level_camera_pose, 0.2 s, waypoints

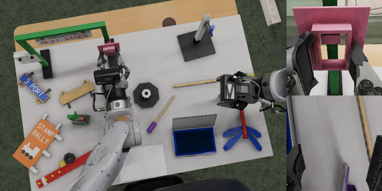R 227 1036 186, -70 71 3, 4 0 100, 66. L -99 1029 304, -18 0 98, 98 1 18, 32. Camera 1186, 0 99 17, 100 0 0
R557759297430571503504500600066 L475757326482500598598501518032

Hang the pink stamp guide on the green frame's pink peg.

R557759297429571503504500600066 L474758330482499598598501518014
